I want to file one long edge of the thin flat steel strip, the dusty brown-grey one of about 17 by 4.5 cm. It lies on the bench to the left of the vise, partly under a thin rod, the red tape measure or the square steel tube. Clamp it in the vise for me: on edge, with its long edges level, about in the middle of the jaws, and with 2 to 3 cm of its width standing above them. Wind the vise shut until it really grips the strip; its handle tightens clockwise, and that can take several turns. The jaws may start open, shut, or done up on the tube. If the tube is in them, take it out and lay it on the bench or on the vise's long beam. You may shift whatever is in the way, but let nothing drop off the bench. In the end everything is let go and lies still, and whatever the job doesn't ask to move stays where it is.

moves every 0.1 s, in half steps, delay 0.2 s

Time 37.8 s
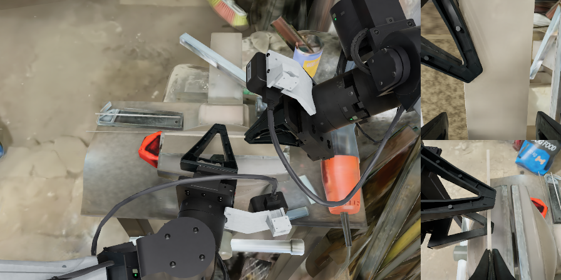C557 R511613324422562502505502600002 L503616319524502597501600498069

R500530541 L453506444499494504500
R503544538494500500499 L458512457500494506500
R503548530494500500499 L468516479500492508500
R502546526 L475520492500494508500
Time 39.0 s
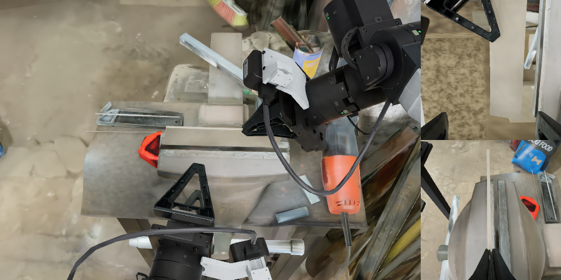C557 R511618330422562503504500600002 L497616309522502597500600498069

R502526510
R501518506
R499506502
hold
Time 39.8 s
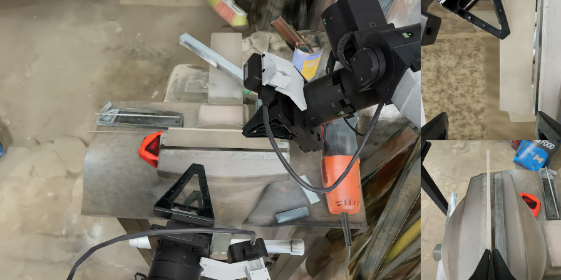C557 R511622331422562502504503600002 L496616309522502597499600498069

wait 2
R500498502500500498499 L492518494490500469500
R499496504500502494499 L484534487481500441500
R499496504 L476554479468500407500
R501496506 L471564476460500384500
R504500507 L467570477455498371500
R503502505499502494499 L466576478452498366500
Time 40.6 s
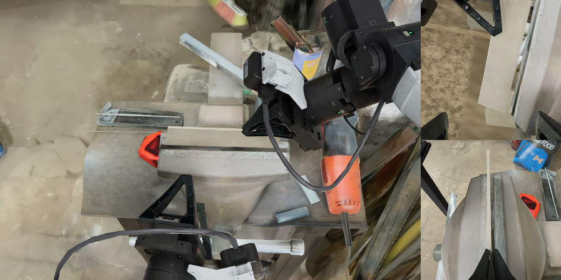C557 R511621331421562502504502600002 L494622306525505597534593486069

R504508507 L468576479451496362500
R504512507 L472578478450496358500
R505516505 L479580481449494356500
R505520503 L483580484451494356500
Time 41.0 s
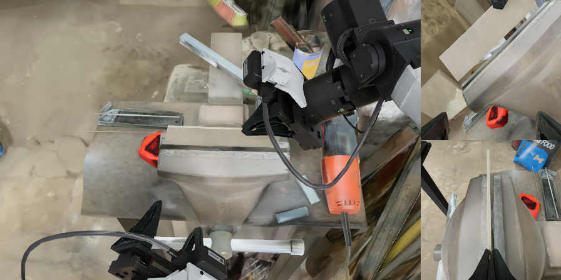C557 R511621332422562501504503600002 L487634302530509595582549470069

R505524503 L491582488451490354500
R505528503 L496584493450490352500
R503526505 L503578495449488346500
R504524507505502497499 L507578496448486344500
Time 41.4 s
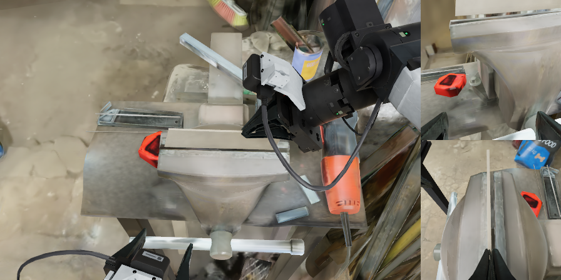C557 R511624331422563500504505600002 L483649300532511594594484470069

R504522507505502497499 L512574497449486340500
R505526505503502495499 L512572497449484338500
R507518502503502495499 L511540501462486373500
R505514503 L514504505474488405500
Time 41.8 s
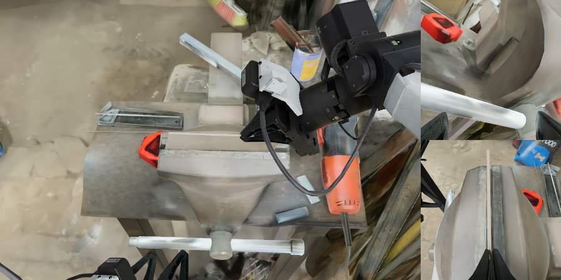C557 R511627332422562501504504600002 L481667300531511594565425488069

R505510503 L516484521482484430500
R505506503 L509492537487478448500
R505504503503502497499 L503500559487466450500
R505504503 L501502570489460447500
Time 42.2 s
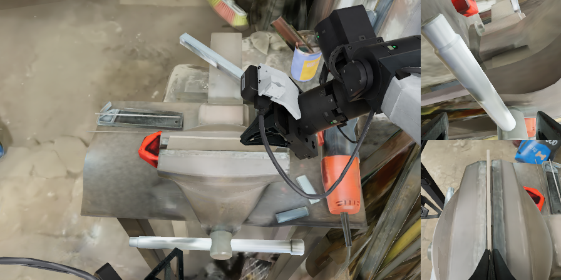C557 R511628332422562501504504600002 L483667303526509596524403503069

R507504502 L501506551491472465500
R504502501 L496508526496486484500
L494508508498496499460
R502496500 L497506503499498504460
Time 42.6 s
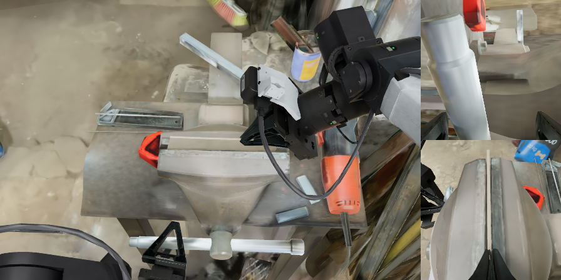C557 R511629332422563501505504600002 L484667310514509599503400509069

R502494500 L497508503500498506460
R502494500 L497498503502496501469
R502494500 L497492505504494499478
R502494500 L497492505504494501479
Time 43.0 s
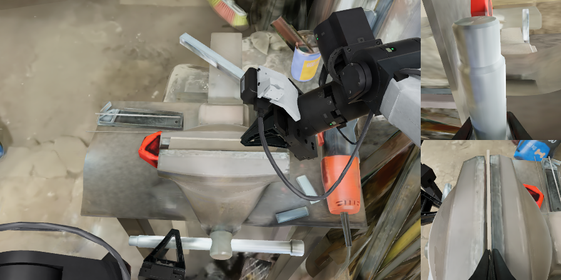C557 R512630332423563501505504600002 L484669310516511598504401511022

R501494498 L497494505503494503480
R500494498 L497494505503494503480
R500494498 L497494503503496503490
L497494503503496503490
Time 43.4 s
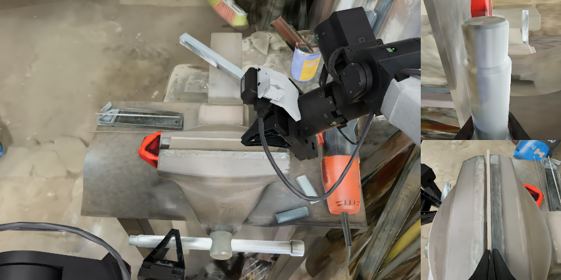C557 R512629332423564502505503600002 L484669310516511598503401511021

L497494503503494503490
L497494503503496503490
L493468504509498537490
L491442504514502571490
L495418505519506600490
L499406504520508612490
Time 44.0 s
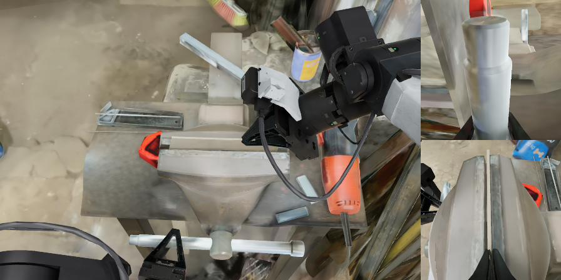C557 R512629332423564502505503600002 L484666310516511598514401509021

L516402504521508614490
L533402502521510616490
L558410502522512620490
L574414500522512620490
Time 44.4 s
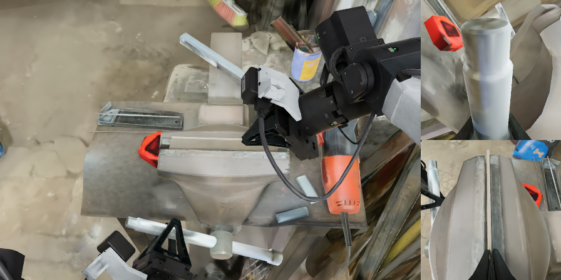C557 R512629332423564502505503600002 L485653310516511598563422498021

L588428498522514620490
L598440498521514623490
L609464497520516621490
L615484498518516621490
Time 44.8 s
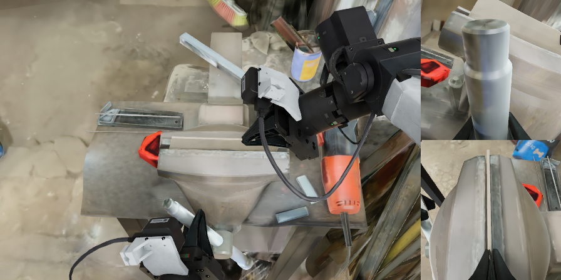C557 R512629332423564502505503600002 L496643310515509598595470488021

L613508498518518621490
L609528497516518622490
L597550498516518622490
L586568499514520622490
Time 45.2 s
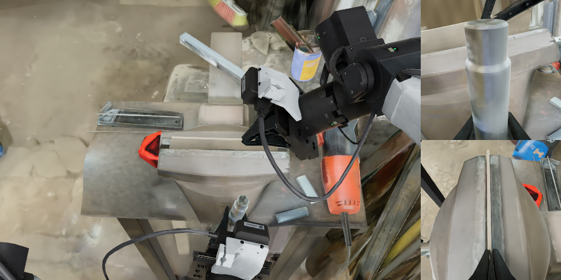C557 R512629332423564502505503600002 L512642310515508599595527484021

L570586499513520627490
L556598500514520630490
L537604501513520635490
L523612500514520639490
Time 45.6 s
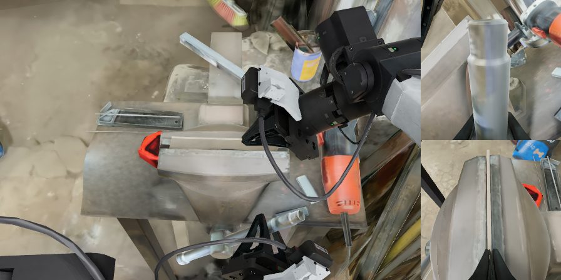C557 R512629332423564502505503600002 L523651309514508599568571484021

L511612501514520645490
L503612503515520651490
L499588502510518621490
L499566502505516592490
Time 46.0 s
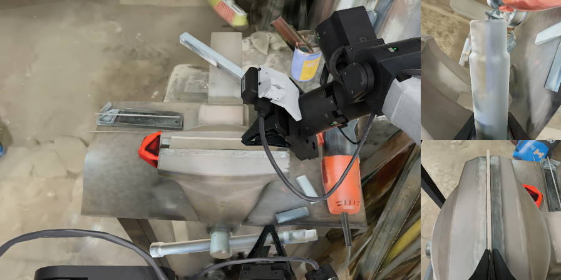C557 R512629332423564502505503600002 L525663309515508599526596488021

L499548502501514568490
L499542502501512560490
L499530502497510538540
L500516502494510516540
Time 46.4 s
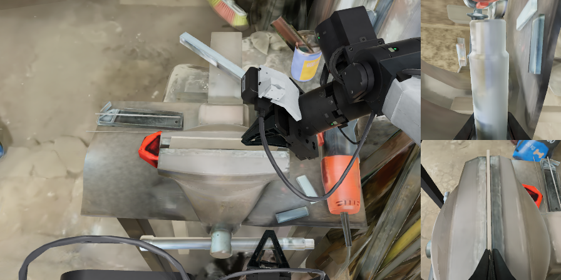C557 R512629332423564502505503600002 L525666309515508599510599491021

L500514502491508506540
L504504499492508492516
L507498496493506487510
L509494496494506485500
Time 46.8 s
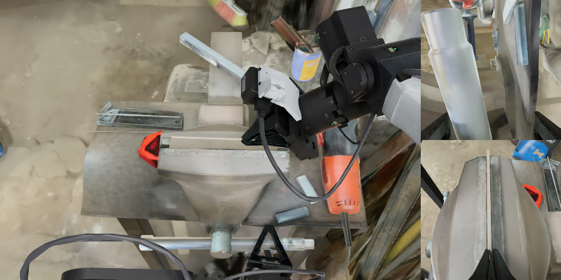C557 R512629332423564502505503600002 L524669310515511598494599490071

L509494496494506485500
L510494498494506483500
L507494496496504484500
L505496497497502488500
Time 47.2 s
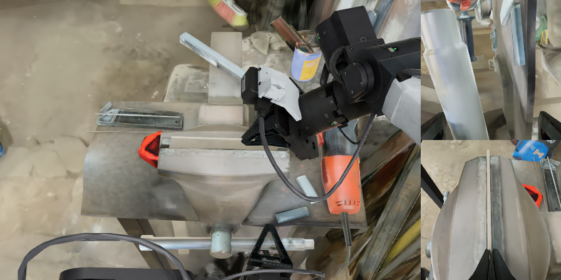C557 R512629332423564502505503600002 L525669310516512598496599489073

L503500497499502494500
hold
hold
hold
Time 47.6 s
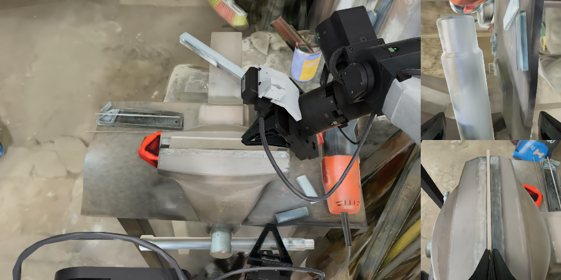C557 R512629332423564502505503600002 L525669309518513598500599487073

hold
L500498500500500498495
L500498500500500498495
hold
hold
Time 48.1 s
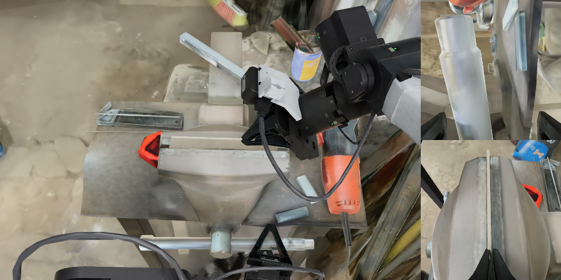C557 R512629332423564502505503600002 L525669309518513598501599487069

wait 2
L497494480496504476500
L496488458490506453500
L482472445481506410500
L474458437471504375500
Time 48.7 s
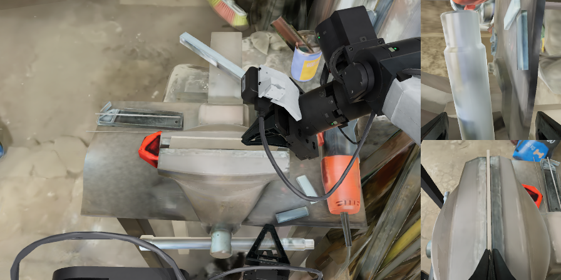C557 R512629332423564502505503600002 L524668308519513597508599486069

L449448461462496351500
L434444486457488340500
L423456499455484336500
L420470504452484335500
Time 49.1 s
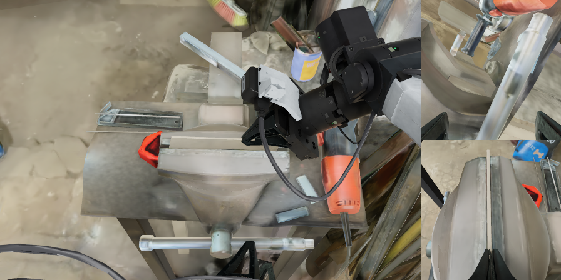C557 R512629332423564502505503600002 L516660299529511595564572472069

L420490502450484335500
L420502502450484333500
L422518501448486334500
L422530501448486334500
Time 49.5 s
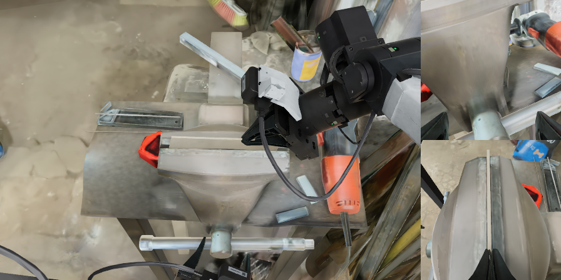C557 R512629332423564502505503600002 L501655301529510595596497471069

L423548499447486332505
L427556498445488330505
L447556501459490370500
L466544504470492406500
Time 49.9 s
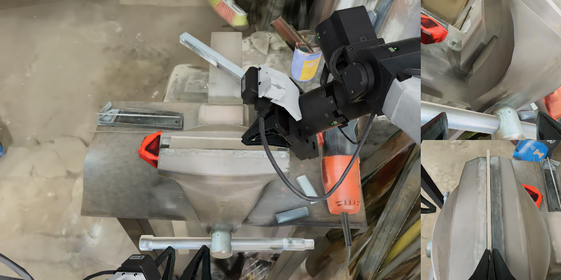C557 R512629332423564502505503600002 L487662301530510595564424488073

L493516520480484429500
L501504535485478442500
L502504555488468445500
L501508568489462447500
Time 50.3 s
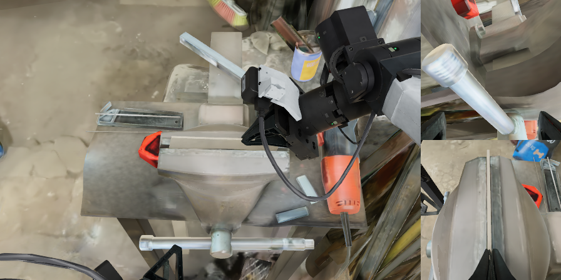C557 R512629332423564502505503600002 L482667303527509596526404502073

L498512548492472467500
L494518524495484489500
L493520506497494505460
L494516501498496509460
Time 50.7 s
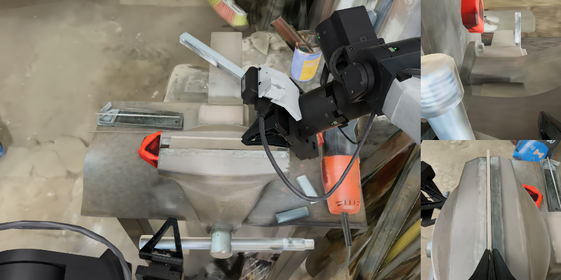C557 R512629332423564502505503600002 L483666311514509599499400509073

L496510501500496508460
L497496503504494499465
L497490503505494497474
L497490503506494500475
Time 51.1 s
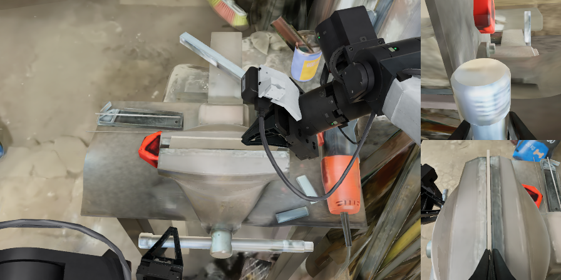C557 R512629332423564502505503600002 L483670311515512598503401512026

L499492502505496503476
L497494503503496505476
L497496503503496503490
L497496503
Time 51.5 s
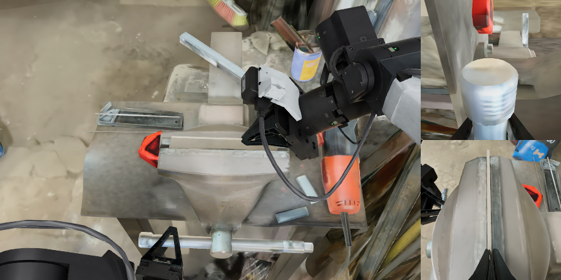C557 R512629332423564502505503600002 L483669311515511598501401511024

L497496503
L497498503
L494470501507500537490
L490440502512504571490
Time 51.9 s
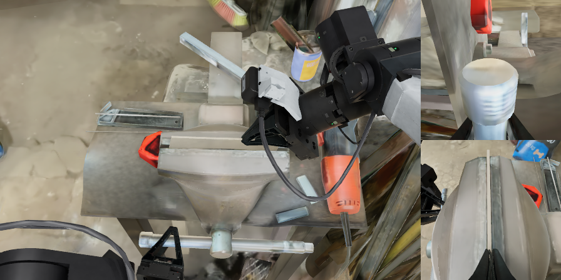C557 R512629332423564502505503600002 L483669311515510598502401510024

L497414503516508603490
L500402502517510617490
L519400501519512617490
L540402502520512619490
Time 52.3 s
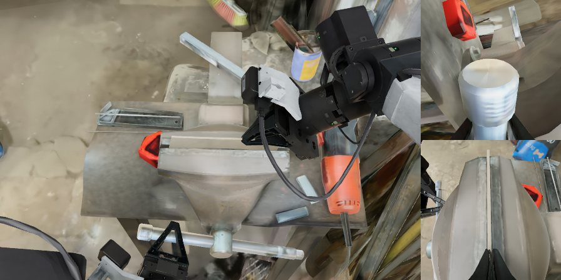C557 R512629332423564502505503600002 L483659311514510598542409503024

L568412499519514623490
L586420499517516626490
L602440497515518626490
L613456496513520625490
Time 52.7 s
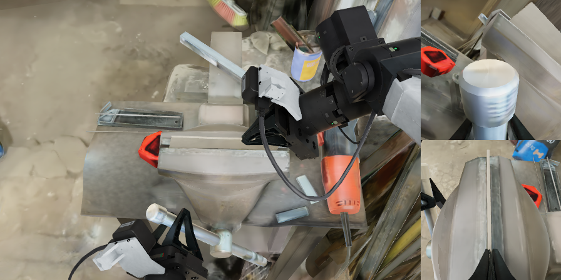C557 R512629332423564502505503600002 L490645311512508599585448493025

L623488496511522627490
L627512495510526629490
L620542494510526629490
L616562493509528634490
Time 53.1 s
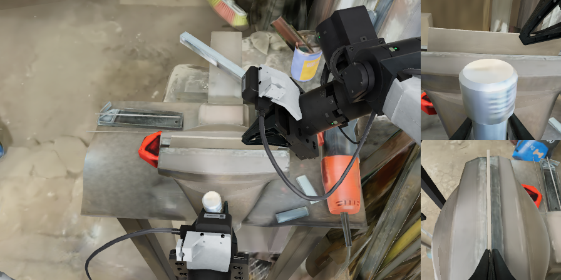C557 R512629333423564502505503600002 L506638311510505599599504490024

L602588495508528638490
L587606494507530643490
L565622496506530647490
L548634496508530655490
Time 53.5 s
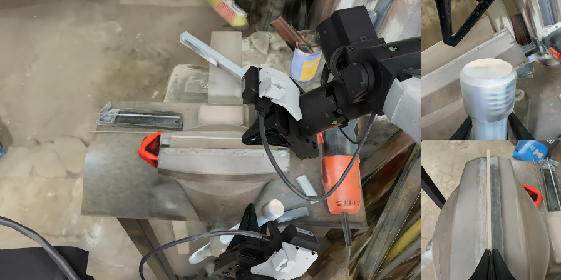C557 R512629333423564502505503600002 L520644310510505599584553489024

L530640497508530663490
L516646498510528671490
L505644497510528679490
L498644499512528685490
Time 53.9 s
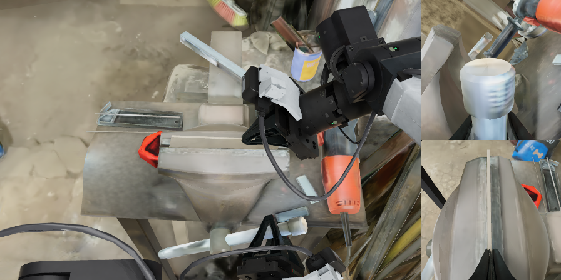C557 R512629333423564502505503600002 L525658310512505599544589490024

L495620497507526657490
L495598497502524630490
L497578497500522605490
L497572497497522596490
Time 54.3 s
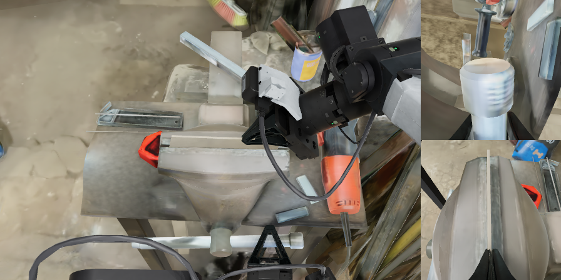C557 R512629333423564502505503600002 L525665310511505599513599494025

L497572497497520594490
L497570497496520592490
L497568497496520590490
L499564496496520583490
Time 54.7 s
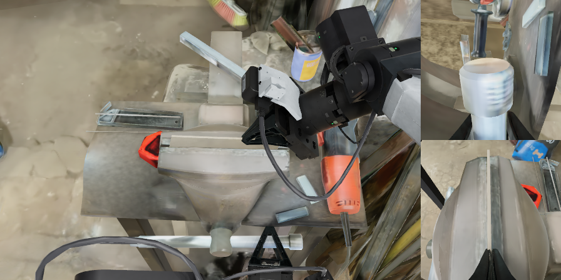C557 R512629333423564502505503600002 L525666310511505599508600494025

L501556498496518573490
L505550497495516563490
L505544497497514554490
L505536497497512544490
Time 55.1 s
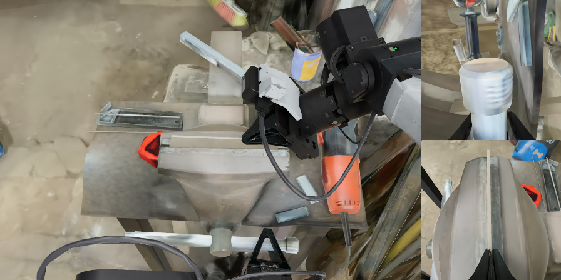C557 R512629333423564502505503600002 L524670311513507599491599494025

L505530497497510536490
L505524497497510528490
L505520497497508521490
L505516497498508515490
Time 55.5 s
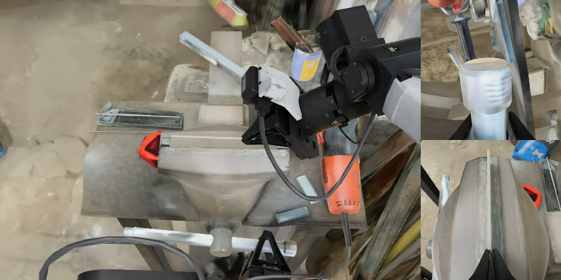C557 R512629333423564502505503600002 L524672311514509599478597494025

L505512497497506511490
L503508497498504507490
L503506497
hold
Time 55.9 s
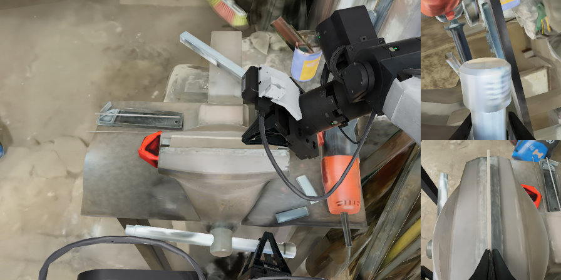C557 R512629333423564502505502600002 L525674311515512598470595493025

hold
hold
hold
hold
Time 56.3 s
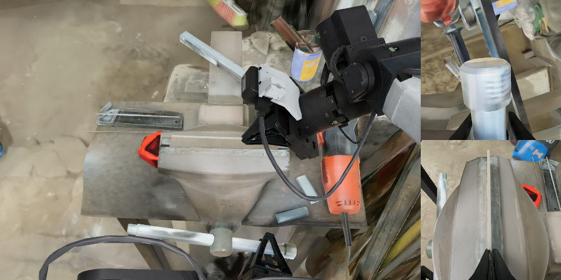C557 R512629333423564502505502600002 L525674310516512598469595493025

L496498501
L496498501
R500500500500500500529 L496496501500498492530
R500500500500500500529 L498496500500500492530
R507494502501502498524 L495494479498502476524
R514488505503502497506 L495472462497496439500
R526472506505504497511 L492464444489496408500
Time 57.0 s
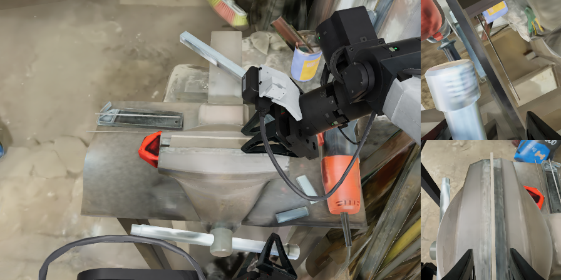C557 R512628332422563501504504600032 L526678310520517596455589494054

R536458503508504498509 L492460428483494385500
R558452500508508500512 L482432436478488371500
R570452493508510500508 L473402457474482364500
R582458483508512500512 L470356487471470353500
